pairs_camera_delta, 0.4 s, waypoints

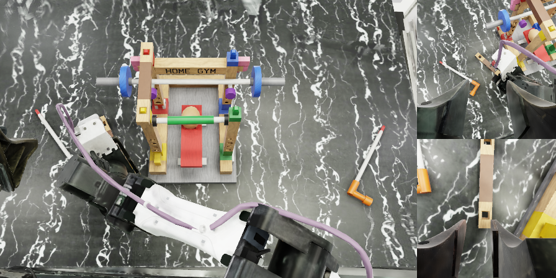R -197 57 776, -32 -40 86, 88 -47 11, 31. L -268 -3 504, 32 -62 71, 94 29 -16, 45. Camera 803, 2 -34 -94

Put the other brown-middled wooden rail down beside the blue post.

R: position x=-14 y=-27 z=-9 rotation rx=+6.2 ry=-6.2 rz=+2.0 grip=-1 | L: position x=+0 y=+0 z=+0 rotation rx=+0.1 ry=+0.0 rz=+0.0 grip=+1
